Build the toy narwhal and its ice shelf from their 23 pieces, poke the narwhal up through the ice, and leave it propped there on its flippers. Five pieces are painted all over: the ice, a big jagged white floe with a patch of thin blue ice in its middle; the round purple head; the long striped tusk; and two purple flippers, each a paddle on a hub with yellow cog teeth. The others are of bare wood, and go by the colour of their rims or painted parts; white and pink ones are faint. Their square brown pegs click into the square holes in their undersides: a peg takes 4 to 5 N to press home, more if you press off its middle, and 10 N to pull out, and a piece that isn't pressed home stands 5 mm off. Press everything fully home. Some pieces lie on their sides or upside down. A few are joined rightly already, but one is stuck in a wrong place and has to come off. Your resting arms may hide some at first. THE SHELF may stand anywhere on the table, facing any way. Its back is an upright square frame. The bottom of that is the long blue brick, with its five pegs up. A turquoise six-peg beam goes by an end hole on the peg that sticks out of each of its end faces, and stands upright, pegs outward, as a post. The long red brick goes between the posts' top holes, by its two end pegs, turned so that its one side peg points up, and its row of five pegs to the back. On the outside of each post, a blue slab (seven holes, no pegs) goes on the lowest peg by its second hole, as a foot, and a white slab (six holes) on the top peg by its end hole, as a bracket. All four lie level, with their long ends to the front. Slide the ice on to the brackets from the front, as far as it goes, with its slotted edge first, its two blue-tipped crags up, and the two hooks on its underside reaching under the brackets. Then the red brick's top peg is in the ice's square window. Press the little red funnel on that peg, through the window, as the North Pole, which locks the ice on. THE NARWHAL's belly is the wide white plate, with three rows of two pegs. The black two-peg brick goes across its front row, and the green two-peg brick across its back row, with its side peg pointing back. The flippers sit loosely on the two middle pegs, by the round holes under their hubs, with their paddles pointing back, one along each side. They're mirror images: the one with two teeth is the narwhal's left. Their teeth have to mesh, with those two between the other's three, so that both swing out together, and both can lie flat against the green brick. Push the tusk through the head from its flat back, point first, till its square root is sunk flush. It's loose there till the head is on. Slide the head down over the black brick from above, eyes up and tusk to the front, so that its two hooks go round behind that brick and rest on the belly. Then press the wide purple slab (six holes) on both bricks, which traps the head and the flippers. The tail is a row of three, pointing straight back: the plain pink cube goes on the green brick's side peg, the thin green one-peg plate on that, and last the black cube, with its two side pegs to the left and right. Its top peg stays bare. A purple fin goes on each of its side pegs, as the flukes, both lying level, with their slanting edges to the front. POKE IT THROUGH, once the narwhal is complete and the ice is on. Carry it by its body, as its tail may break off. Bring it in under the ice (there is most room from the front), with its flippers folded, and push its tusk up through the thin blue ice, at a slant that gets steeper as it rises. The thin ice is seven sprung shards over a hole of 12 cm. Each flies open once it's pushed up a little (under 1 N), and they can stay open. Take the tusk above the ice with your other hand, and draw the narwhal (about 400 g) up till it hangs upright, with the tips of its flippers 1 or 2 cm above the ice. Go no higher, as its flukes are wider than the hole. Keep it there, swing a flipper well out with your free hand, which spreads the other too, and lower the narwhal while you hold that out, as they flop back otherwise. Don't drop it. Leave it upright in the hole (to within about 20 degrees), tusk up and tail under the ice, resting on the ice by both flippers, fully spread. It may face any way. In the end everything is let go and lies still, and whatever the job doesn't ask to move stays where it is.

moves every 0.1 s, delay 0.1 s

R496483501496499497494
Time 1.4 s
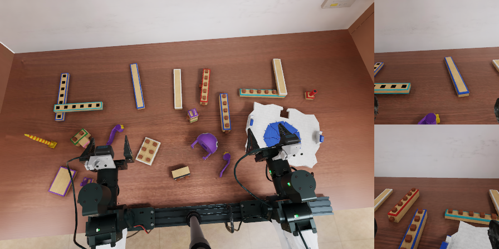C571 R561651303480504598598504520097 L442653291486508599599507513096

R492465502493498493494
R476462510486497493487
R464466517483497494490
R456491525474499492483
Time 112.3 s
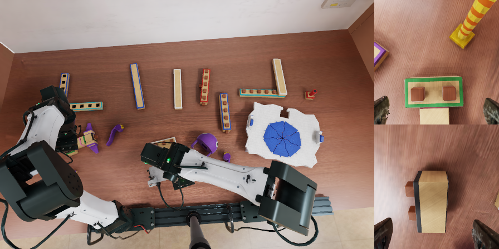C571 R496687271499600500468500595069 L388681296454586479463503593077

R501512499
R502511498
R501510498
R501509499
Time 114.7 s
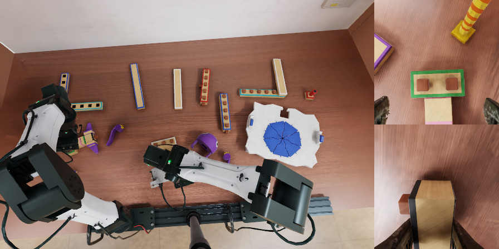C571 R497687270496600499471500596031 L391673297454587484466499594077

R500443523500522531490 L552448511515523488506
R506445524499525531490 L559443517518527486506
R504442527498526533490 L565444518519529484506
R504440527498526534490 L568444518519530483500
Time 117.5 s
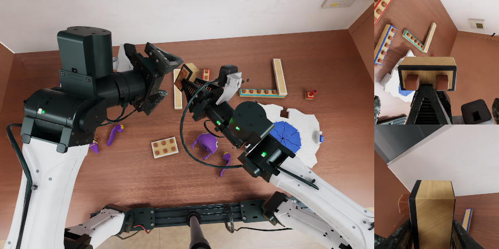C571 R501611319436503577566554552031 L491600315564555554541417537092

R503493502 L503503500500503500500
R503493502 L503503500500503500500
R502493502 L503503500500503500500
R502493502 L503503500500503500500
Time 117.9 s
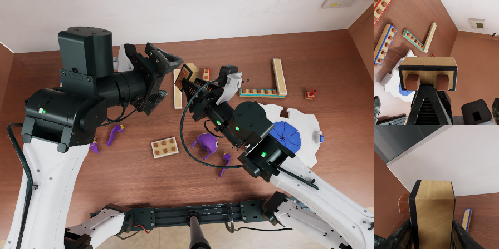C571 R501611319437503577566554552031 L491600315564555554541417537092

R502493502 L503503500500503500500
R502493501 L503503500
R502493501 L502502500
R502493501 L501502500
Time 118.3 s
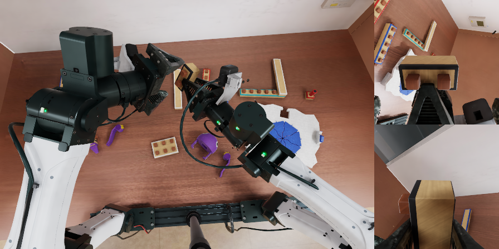C571 R501611320437503577566554552031 L491600315565555552542417536092

R501493501
R505473497504501503490
R508453494507501506490
R506461495506500505490
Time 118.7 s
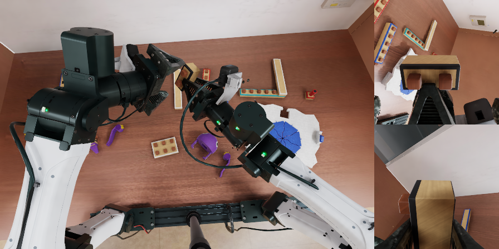C571 R501611320437504578567554551031 L492600315565555552542417536092

R505470497505500505490
R503488499502500502490
R501495501
R501498501501500500490
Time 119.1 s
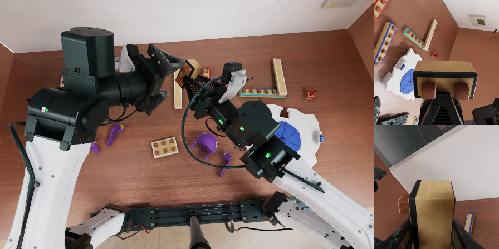C571 R502606319437500578565554553031 L492600315565555552542417536092

R500502502
R500506502499500499490
R499509503498500498490
R499509503
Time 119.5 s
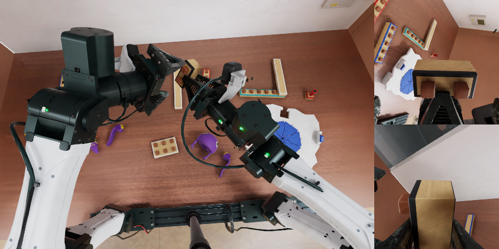C571 R501607319437501578565554553031 L492600315565555552542417536092

R500508502
R500505502
R501501501
hold
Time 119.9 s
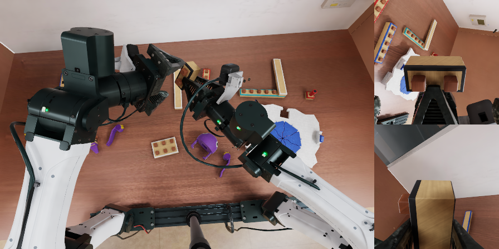C571 R501610320437502578566554552031 L492600315565555552542417536092

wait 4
L506508508499498500500
L511514514498496500500
L513520516496495501500
L506516511496494501500
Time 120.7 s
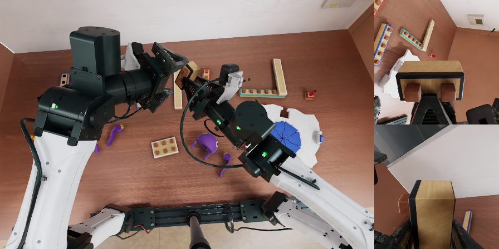C571 R501610320437502578566554552031 L495603318566555552542416535092

L505512509497494501500
R500500500 L505508508499495501500
L507508508499496501500
L506510508498496501500
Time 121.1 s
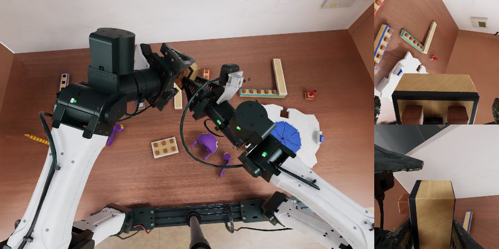C571 R501609320437502578566554552031 L498606321565555553541417536092

L505509507498496501500
L504507506498496501500
L502505505499497500500
L502503502500499500500
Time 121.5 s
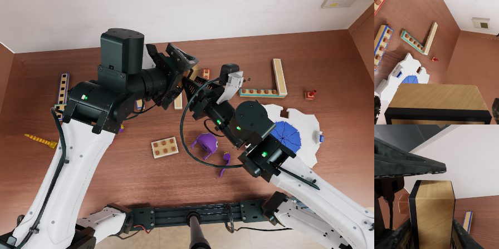C571 R501610320437502578566554552031 L500608323564556553541417537092

L503501499500501500500
L503500498
L503499498500502500500
L503499498
L503499498
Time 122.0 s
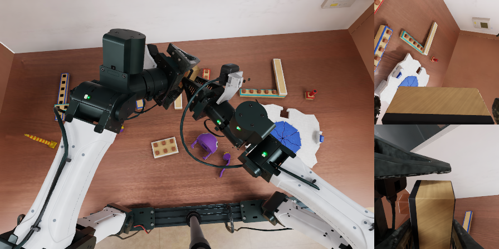C571 R501610320437502578566554552031 L500609323565555552542417537092

L502498498
L502498498
L502498498
L502498498
L501498498
L501498498
L501498499
L501498499
L501498499
L501498498
L501498499
L501498499500500500460
L501498499500500500460
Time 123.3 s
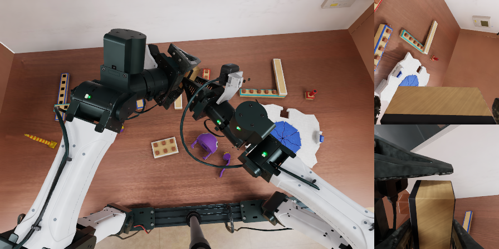C571 R501610320437502578566554552031 L501609323565555552542417537072

L501498499500500500460
L501498498500500500460
L501498498500500500460
L501498499500500500460
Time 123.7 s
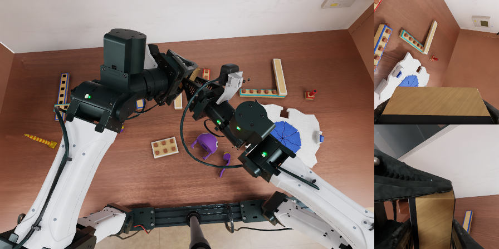C571 R501610320437502577566554552031 L501609323565555552542417536063

L501498499
L501498499
L501498499
L501498499
L501498499
L501498499
L501498499
L501498499
L501498499
L501498499
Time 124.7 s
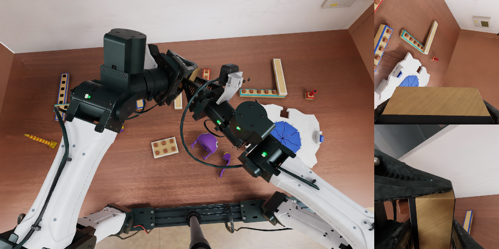C571 R501610319436502577565555552031 L500609323565556552542417537063

L501498499
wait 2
R500500500500500499516
R500500500500500499516
R500500500500500500514
L497498503
L497498503
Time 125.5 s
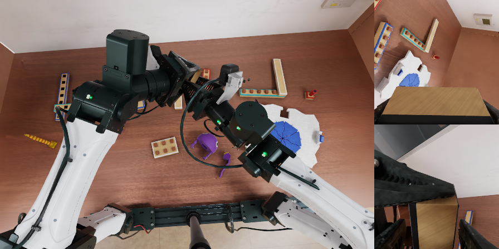C571 R501610319436502577565555552045 L502609322565556551543417537063

L497498502
R517497479 L497498502
R533493459 L497498502
R530499459498501501500 L490508500501503504490
R516505474496502503500 L484518498501507507490
R501533485487502501500 L483530493503517513490
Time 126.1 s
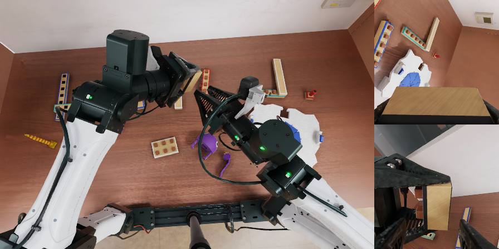C571 R510606308437500577565555553046 L501610321566558548545419536063

R498551487480502501500 L485539490506525516490
R500552482478503503500 L488549486508533520490
R503550479477505506500 L489554483511539522490
R503552479475506506500 L489559480512543525490
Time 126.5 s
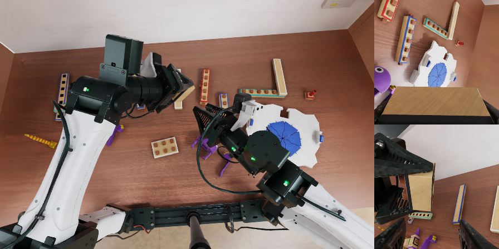C571 R509623303437518575566563540046 L497622316565569531567428520063

R503554479474506506500 L489562480514545527490
R503554479474507507500 L487562481514546526490
R503554478475507507500 L484562482514546527490
R500559476473505505500 L482562482513546527490
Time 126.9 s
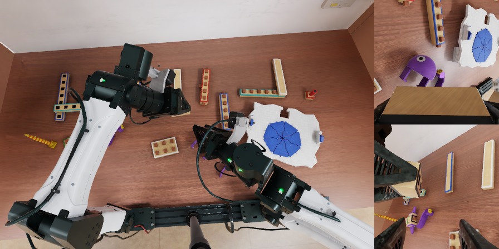C571 R510641296439536570566573520046 L495639309556582511582447480063

R497565473470503503500 L481562482512546527490
R496562473471503504500 L480562484512545527490
R495558473472503506500 L479562487513544528490
R497555472472504506500 L478562487512543528490
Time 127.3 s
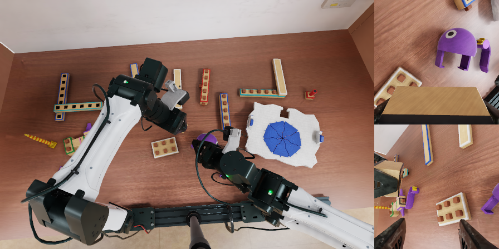C571 R510661288440554560565576497046 L493655304537593501574471439063

R497554471472504506500 L476562486511543529490
R498551472474504505500 L476559486509540529490
R499548473476503505500 L476554487508537528490
R499540477479503504500 L478546491506530524490
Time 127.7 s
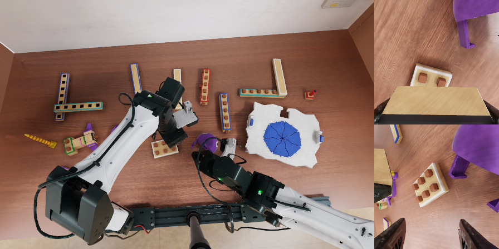C571 R510676281440564547562575476046 L491672299514599502547495412063

R500535479481502502500 L479539493504524521490
R499525482486502502500 L482532496502516515490
R500519485489501501500 L484527496501509511490
R502512492494502500500 L488519494499504506490
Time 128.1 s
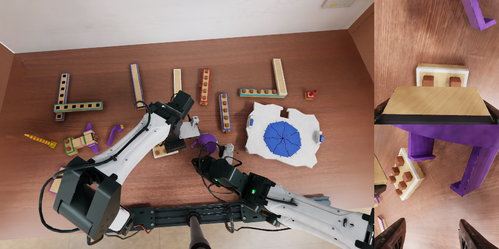C571 R510684277440570539560572464046 L489681299501600505529505404063

R503508497497503499500 L492514492497502503490
R503505499 L493511492497502502490
R503505499 L494510492497501502490
R503505499 L494510491496501502490
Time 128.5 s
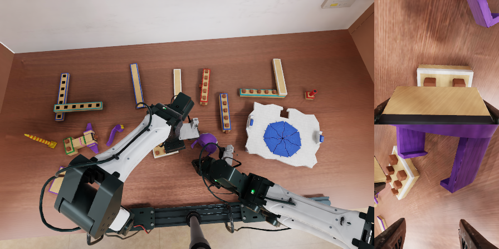C571 R510685277440570538559571462046 L489682298501600505527505404063

R503505499 L494510492496501502490
R503505499 L494510492497501502490
R503505499 L494509492497501502490
R503505499 L494509492497500502490
R503504499 L494509492497500502490
R502502500 L494509492497501502490
L494509492497501502490
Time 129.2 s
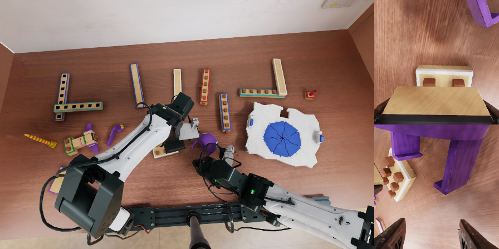C571 R510686277441571539559571461046 L489682298501600505527505404063

L494509492497501502490
L494509492497500502490
L494509492497500502490
L495507494497500502490
L495506495
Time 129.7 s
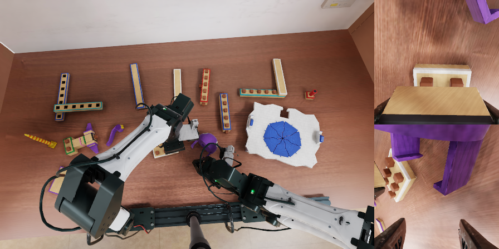C571 R510686277441571539559571461046 L489683298501600504527504404063

L495506495
L496506495
L496506495
L496506495
L495506495
L496506495
L496505495
L496505496
L496504496
L496504496
L496504496
L496504496
L496504496
L496504497
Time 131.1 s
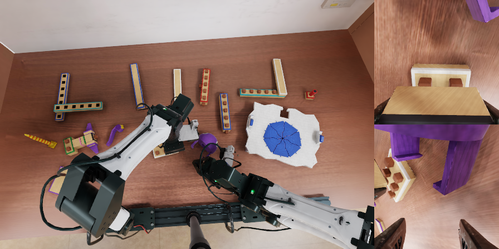C571 R510686277441571539559570461046 L488684297500600503527503404063

L497503498
L498501499
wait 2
L500503501
L500506501
L500509501499500501490
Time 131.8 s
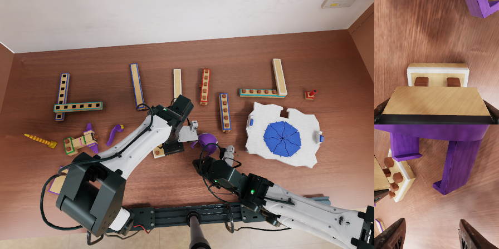C571 R510686277441571539559570461046 L488685296499600502527502404063

L501507501
L501503502
L501500502
L501500502
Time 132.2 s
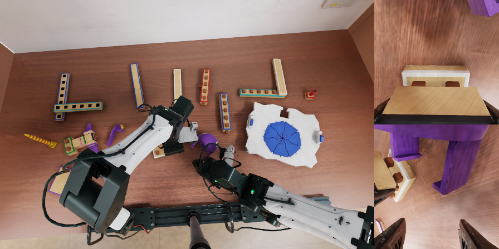C571 R510686277441571539559570461046 L488687296498600500527501404063

L501500502
L501500502
L501500502
L501500502
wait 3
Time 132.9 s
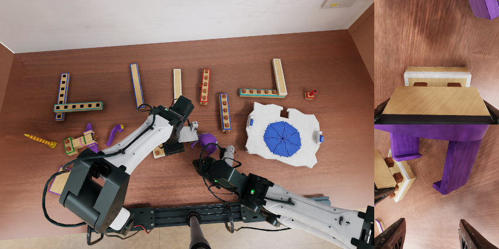C571 R510686277441571539559570461046 L488687297499600501527501404063

hold
L500502500
L501504500
L501503500
L500502499
hold
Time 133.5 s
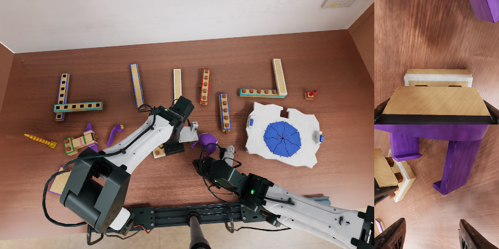C571 R510686277441571539559570461046 L488688297499600501527501404063

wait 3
L500503499499500500490
L499505499
L499505499499500501490
L499504499
L500503500
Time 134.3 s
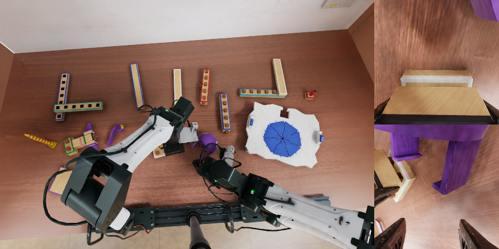C571 R510686277441571539559570461046 L488689296498600500526501404063

L500502500
hold
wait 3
L498507498499499500490
L496512496499499499490
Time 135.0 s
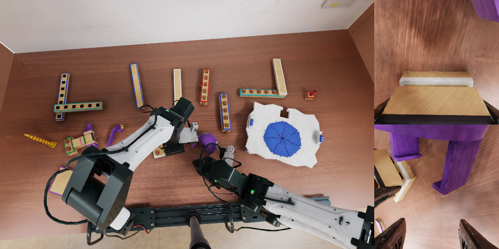C571 R511686277441571539559570461046 L488690296498600500526501404063

L495511495
L493511493
L492510491496499501490
L493510491496499501490
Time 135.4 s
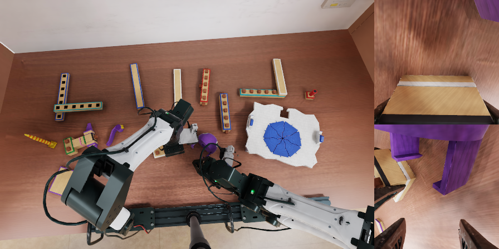C571 R511686277441571539559570461046 L488691296500600502526502404063

L493510491496499501490
L498505495498500500490
L502500500500500499490
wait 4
L500501500499500499516
L500501500499500499516
